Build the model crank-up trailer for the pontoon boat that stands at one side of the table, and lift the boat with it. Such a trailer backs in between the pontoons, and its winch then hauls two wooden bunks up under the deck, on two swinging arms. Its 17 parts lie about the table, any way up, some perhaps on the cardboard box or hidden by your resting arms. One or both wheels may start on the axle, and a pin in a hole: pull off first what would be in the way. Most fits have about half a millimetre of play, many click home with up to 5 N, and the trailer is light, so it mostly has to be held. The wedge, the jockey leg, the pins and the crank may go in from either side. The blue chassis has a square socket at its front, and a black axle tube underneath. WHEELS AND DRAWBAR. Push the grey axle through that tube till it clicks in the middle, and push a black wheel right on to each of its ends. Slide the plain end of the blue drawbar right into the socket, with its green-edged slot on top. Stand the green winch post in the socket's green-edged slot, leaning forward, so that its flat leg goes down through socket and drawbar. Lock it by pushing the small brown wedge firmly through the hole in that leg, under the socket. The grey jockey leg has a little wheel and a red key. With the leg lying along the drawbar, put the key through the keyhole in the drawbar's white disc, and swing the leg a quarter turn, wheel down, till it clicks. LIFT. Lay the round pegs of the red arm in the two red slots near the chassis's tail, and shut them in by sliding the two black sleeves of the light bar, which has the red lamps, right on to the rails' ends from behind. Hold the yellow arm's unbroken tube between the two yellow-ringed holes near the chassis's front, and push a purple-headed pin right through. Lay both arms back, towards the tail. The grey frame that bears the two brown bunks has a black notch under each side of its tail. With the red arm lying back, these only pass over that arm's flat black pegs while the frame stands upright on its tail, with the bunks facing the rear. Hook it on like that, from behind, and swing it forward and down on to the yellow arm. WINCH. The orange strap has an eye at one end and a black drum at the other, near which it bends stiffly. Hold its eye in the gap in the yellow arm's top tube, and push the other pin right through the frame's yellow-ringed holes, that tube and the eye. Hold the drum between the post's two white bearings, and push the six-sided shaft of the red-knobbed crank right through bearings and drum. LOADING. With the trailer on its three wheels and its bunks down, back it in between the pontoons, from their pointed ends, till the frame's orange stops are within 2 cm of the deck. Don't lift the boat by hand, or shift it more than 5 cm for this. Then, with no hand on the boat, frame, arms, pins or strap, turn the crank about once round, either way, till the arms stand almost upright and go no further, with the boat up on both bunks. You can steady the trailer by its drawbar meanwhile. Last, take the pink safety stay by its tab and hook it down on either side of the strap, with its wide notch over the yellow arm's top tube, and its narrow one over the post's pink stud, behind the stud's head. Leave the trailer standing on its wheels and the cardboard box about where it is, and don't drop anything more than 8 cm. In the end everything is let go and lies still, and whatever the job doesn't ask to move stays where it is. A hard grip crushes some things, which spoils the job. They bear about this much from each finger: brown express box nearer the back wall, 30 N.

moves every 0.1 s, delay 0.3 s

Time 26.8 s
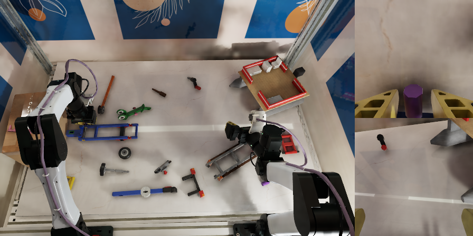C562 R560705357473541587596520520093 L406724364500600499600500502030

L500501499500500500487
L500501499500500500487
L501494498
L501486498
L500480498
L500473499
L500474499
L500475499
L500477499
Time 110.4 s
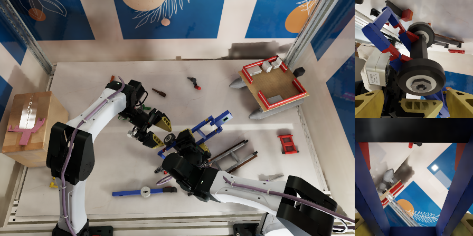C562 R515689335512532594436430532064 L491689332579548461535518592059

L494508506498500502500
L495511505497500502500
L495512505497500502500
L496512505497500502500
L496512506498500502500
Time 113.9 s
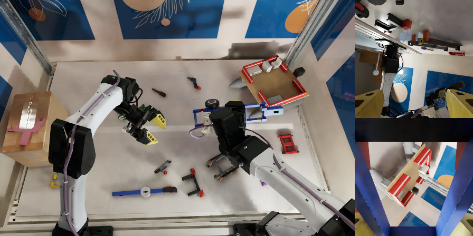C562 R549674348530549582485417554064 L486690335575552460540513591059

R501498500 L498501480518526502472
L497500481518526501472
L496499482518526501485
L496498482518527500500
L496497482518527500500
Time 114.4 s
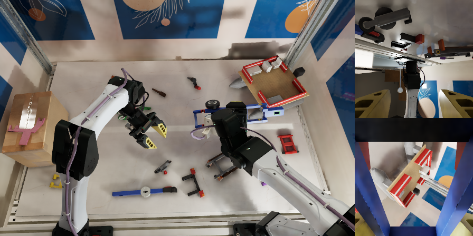C562 R550674347528550582486417555064 L485694329563562453561498579039

L496497481517528500500
L495496481517528500500
L494495481517528500500
L493494480516528499500
L493493481517528499500
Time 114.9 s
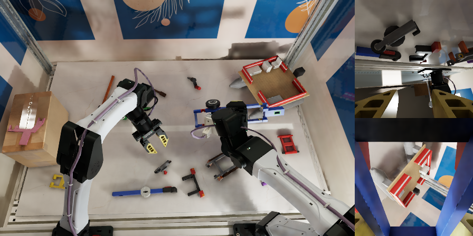C562 R550673347528550582486417555064 L485698324548572449581486557031

L494491483518529498500
L495491485518529497500
L496492487518530496500
L496494488518530496500
L497494490518530496500
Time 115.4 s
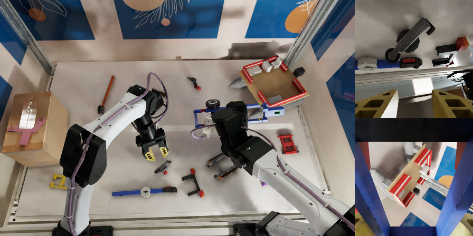C562 R550673347528550582486417555064 L484702317530579447595482527031

L497494491518530496500
L498494492518530495500
L497494493518530495500
L498495493517531495500
L499495494517531495500
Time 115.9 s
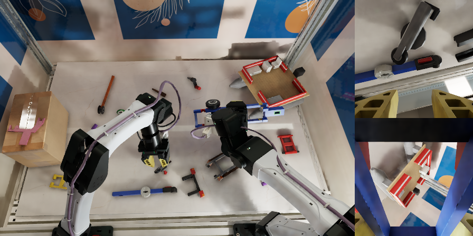C562 R550673347528550582486417555064 L484705311514585450598479493031

L499495495516531496500
L499495495516531496500
L500494496516531496500
L500494496515531496500
L501492500513523496500
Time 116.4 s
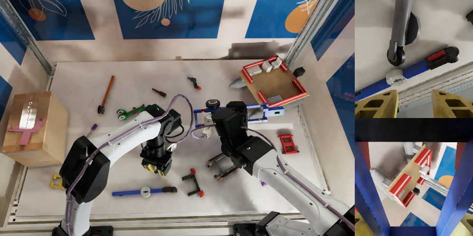C562 R550673347528550582486417555064 L483708305500591457589481459031

L501492502512521496500
L501492502511520496500
L501491500511521496500
L502491499511522496500
L502491499511522496500
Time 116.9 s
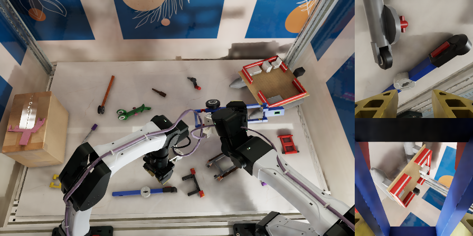C562 R550673347528550582486417555064 L482710302489594467574485434031

L502491500511521496500
L502490502510517496500
L503489505508512496500
L503488507507508496500
L503487506507506496500
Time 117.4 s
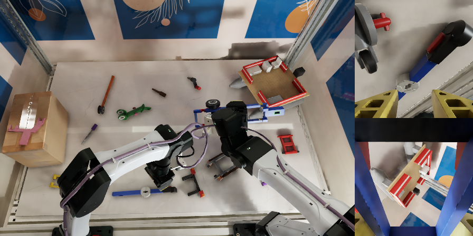C562 R550673347528550582486417555064 L482712298483595474558489420031

L504487506506506496500
L504487505506505496500
L504489504505504496500
L503492503504503497500
L502497502502502498500
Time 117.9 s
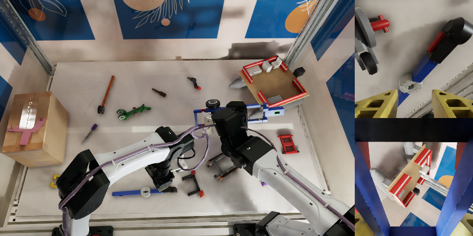C562 R550673347528550582486417555064 L482711299482596478554491416031

hold
hold
hold
hold
L499503496501507501500
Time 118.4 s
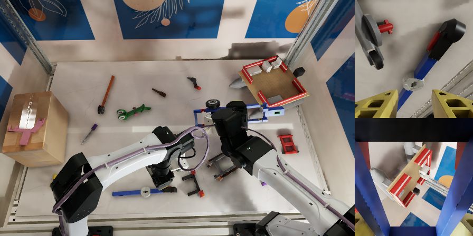C562 R550673347528550582486417555064 L483708300485597483550492414031

L499506492503515502500
L499507489505521503500
L499506490505522503500
L499503495505517502500
L498502498505515501500
L498503498505515502500
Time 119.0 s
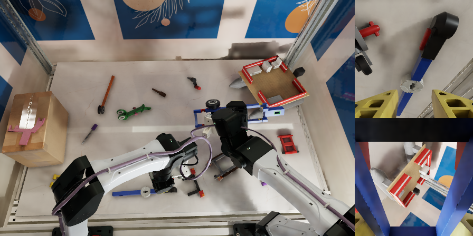C562 R550673347528550582486417555064 L483711296480597487537495407031

L498503497504514502500
L499503497504513502500
L498503498504512502500
L498501500503508501500
L499500501502505500500
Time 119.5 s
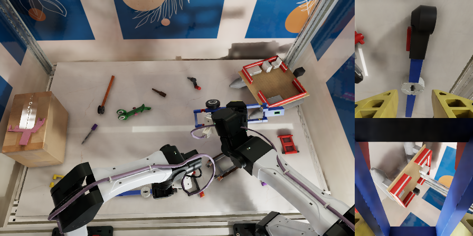C562 R550673347528550582486417555064 L483712294476597497517501401031

L499499502
L498499502
L498499501
L498500501
hold
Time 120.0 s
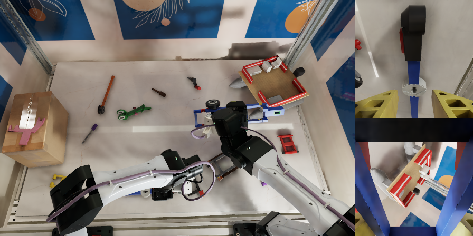C562 R550673347528550582486417555064 L483713293475597501508503400031

hold
hold
hold
hold
L497507501
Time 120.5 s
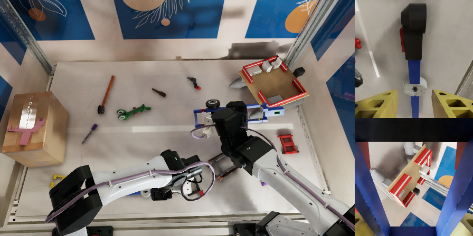C562 R550673347528550582486417555064 L482713293475597502508504400031

L495514502499499500500
L495513502
L498514502
L499514504499499499500
L497516503
L497515503
L498513502
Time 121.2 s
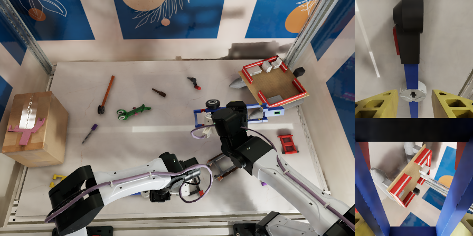C562 R550673347528550582486417555064 L481716293475597502507503400031

L499512502
L499513502
L498514502
L497514502497499501500
L497512502497499501500
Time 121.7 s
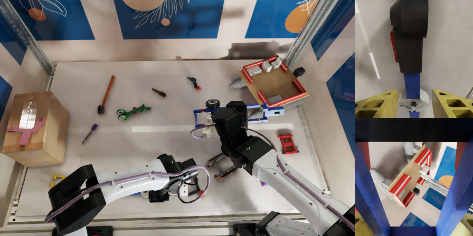C562 R550673347528550582486417555064 L480720293476597502507504400031

L497511501497499502500
L498510499497499502500
L498510499497498502500
L498510499497498502500
L497510499497498503500
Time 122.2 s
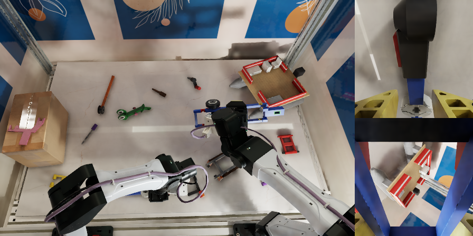C562 R550673347528550582486417555064 L480721294477597502506504400031

L497509498497499503500
L498506499498499502500
L500502499
hold
hold
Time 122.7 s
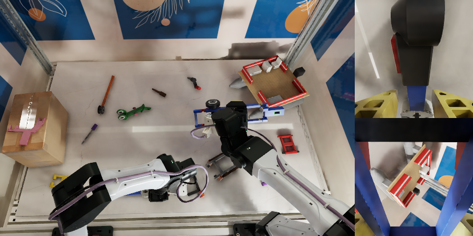C562 R550673347528550582486417555064 L479723294475597501507503400031

hold
L501500499499499500469
L501500499499499500469
L501500500500499500487
L501500500500500500487
L501500499500500500487
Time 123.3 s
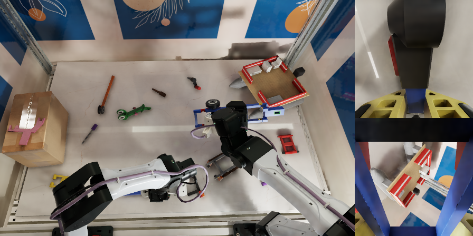C562 R550673347528550582486417555064 L479723294475597500507502400014

L500492500
L500485500
L500478500
L499473499
L496476498
L494480497
L493483497
L495484498
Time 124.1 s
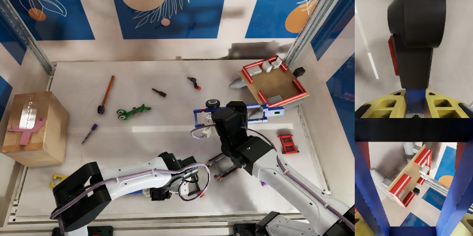C562 R550673347528550582486417555064 L481721294476597500507502400014

L496484499
L497486499
L499489500
L499495500
hold
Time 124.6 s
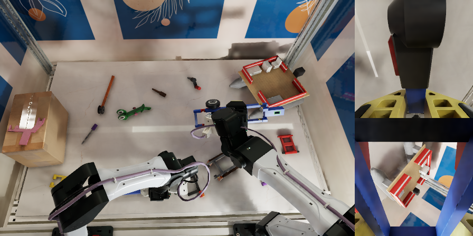C562 R550673347528550582487417555064 L479718294474597499507501400014

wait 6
R497500499502500503490 L492496505499497498490
R494500499504501507490 L484491510499495497490
R491500498506502513490 L477487514498489495490
R489501497508504517490 L472485513497485493490
R487503496509504521490 L473488508495482492490
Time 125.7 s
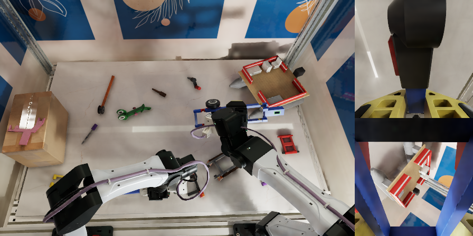C562 R550673348528549582487417554064 L479716294476597500509502400014

R484505494509504524490 L475491503494480491490
R484505493509504526490 L480492501494479490490
R483503492510504528490 L482493501494478488490
R482501492511503529490 L485493501495477487490
R482501492510502530490 L486494501496477487490
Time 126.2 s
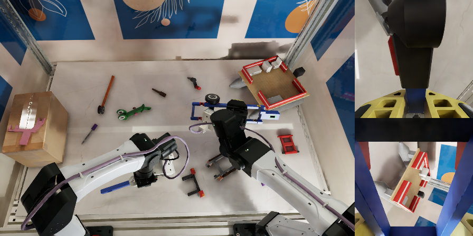C562 R547673349525546585507411546064 L469709302486599496532500405014

R481500493510502530490 L490494502497477486490
R481500494509502531490 L492495504498476485490
R479501494509501531490 L494495506500476485490
R479501493509500531490 L496495508501476485490
R479500493509500532490 L498496510503475486490
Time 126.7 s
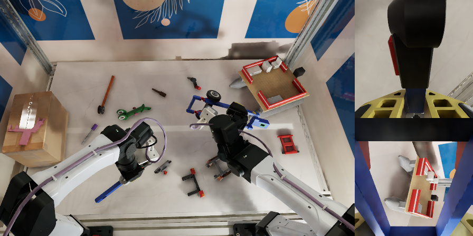C562 R543673348518542589537413533064 L460705305501600491559492420014

R479499493508499532490 L499496511503475486490
R479498493508499532490 L500497512503474487490
R479498493508499532490 L501496513503474488490
R478499492507498532490 L501496514503473488490
R478498492507498533490 L501496514503473488490
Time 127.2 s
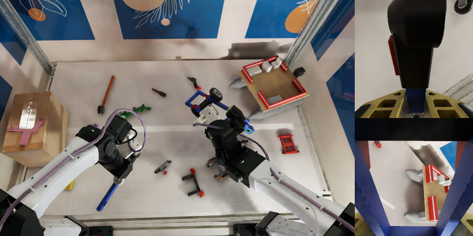C562 R538673347511537592565427522064 L454701306515599494581485443014

R478498493507497533490 L500496514503473488490
R478498493507497533490 L501496515503473489490
R478498492506496532490 L501496516502473489490
R477497492506496532490 L500495516502473489490
R477498492505495532490 L499495516502472489490
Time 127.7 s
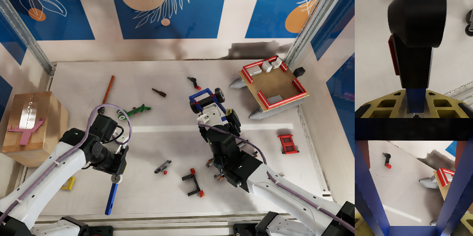C562 R533673347503532595586451513064 L451699308523597501594478473014

R477499492504495532490 L499495516502472489490
R478501492503495532490 L500495516501473489490
R477503492503494531490 L499495517501473489490
R476505492502493530490 L499495517500473489490
R476506493502493530490 L498494517500473489490
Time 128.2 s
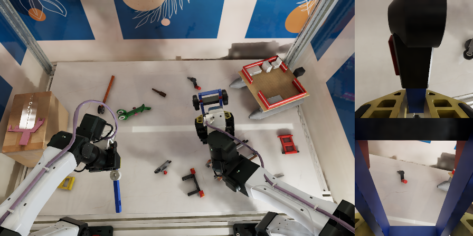C562 R528671346495524597598484509064 L447697310527596509596472508014

R476506492502492529490 L498494517500473489490
R476505492502492530490 L497493517499473489490
R476504491501491529490 L497492518499473490490
R475503491501491529490 L496491519498474490490
R476503491501490529490 L496489519498474490490
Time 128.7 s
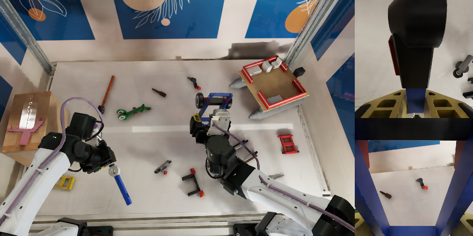C562 R523671346489517598598518508064 L443695312530595513585468542014

R476505490500490529490 L495487520497474490490
R476506490500489528490 L495487520496474490490
R476504489500489528490 L494489518494474490490
R476504489500488528490 L494492516492474491490
R476503489500488528490 L493493514492475491490
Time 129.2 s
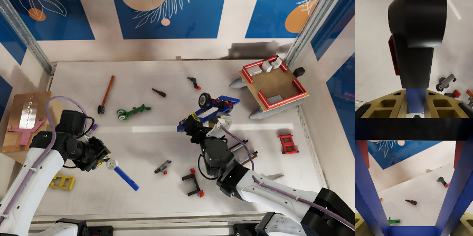C562 R518671345482509598585551511064 L439692316531593518563465569014

R476503489499487528490 L492492514492475491490
R476503488499487527490 L491492514492474490490
R477503487499486527490 L491491515492474490490
R477504487499486527490 L490491515491474490490
R477504487499485526490 L489490516491475491490
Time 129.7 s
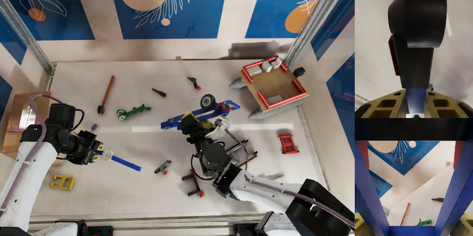C562 R512670345476501597562577514064 L434689320531593520534470589014

R478503486499485524490 L488490516492477491490
R480502486500486518490 L492493513494482492490
R483502486500488514490 L493495512495487493490
R484503486500488510490 L495496511497491494490
R485505487500489507490 L495496512498493495490
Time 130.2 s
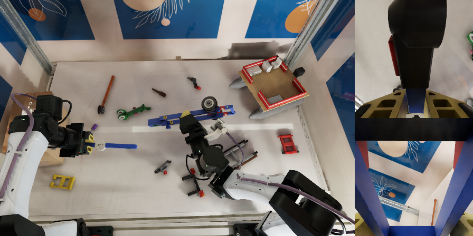C562 R508670345471493596532593516064 L428684324531593520502478597014

R486506487500489504490 L496496511499495495490
R486508487500489503490 L497496511499496495490
R485508487500489502490 L496497511499496496490
R485509487499489502490 L496497511499496496490
R486509487499490500490 L498498510499497496490
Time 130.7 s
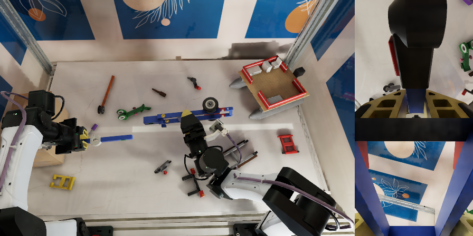C562 R506669345470489595517597517064 L425682326532593520490482598014

R487509487500490499490 L499500509500498496490
R487509488500491498490 L501502507500499496490
R488509488500491497490 L502502507500499496490
R488509488500491496490 L502502507500500496490
R489508490500492496490 L502502508501500497490
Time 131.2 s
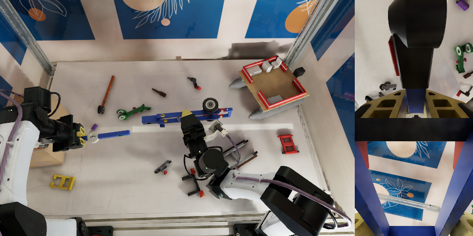C562 R506669344469487594511598517064 L423681327532593520486484598014

R492505493501494497490 L501501507
R495501496501497498490 L501500506
R498500498 L500499505
L499499505
L499500505
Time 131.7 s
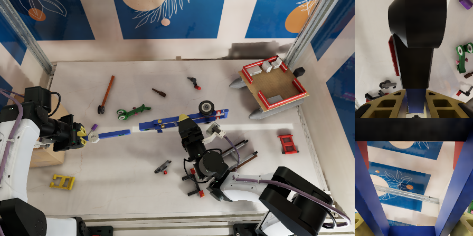C562 R503671342462488592512598517064 L424681327534592519486486598014

L499500504
L499500504
L500500503
hold
hold
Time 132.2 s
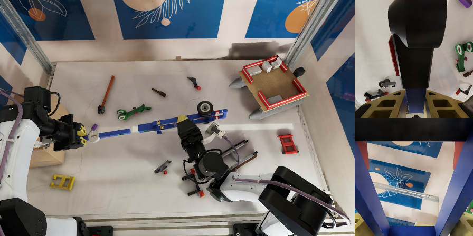C562 R502671341461488591513598518064 L424681328535592519485485598014

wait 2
R501500501500500502490 L504499500
R500500500499500503490 L507499500
R499500500499499504490 L509499501
R499501500499499504490 L511498501
R498501500499499505490 L511498501
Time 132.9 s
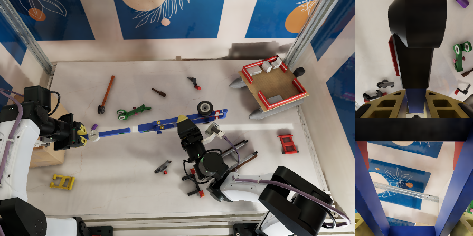C562 R502671341461488591513597518064 L424681328534592520485484598014

R498502500498499506490 L511498501
R498502500498498505490 L508498501
R498501500498499505490 L505498501
R498501500499499504490 L502498500
R499501500499499503490 L502498500
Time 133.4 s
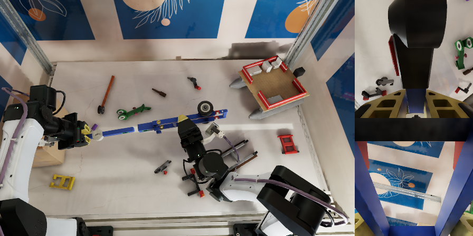C562 R502671341461487591510598518064 L427681329535592520485485598014

L502498500
L502498500
hold
hold
L498499499
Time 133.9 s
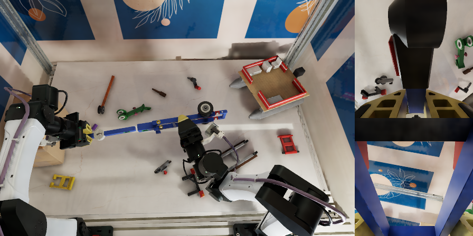C562 R502671341461487591507598517064 L428681329535591520485485598014

L498499499
hold
hold
hold
hold
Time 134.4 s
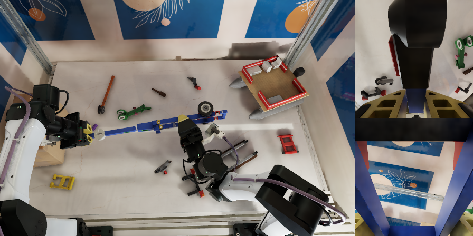C562 R502671341461487591506598517064 L428681329534592520485485598014

L502498500500501501490
L504498501
L504498500
L502500499
hold
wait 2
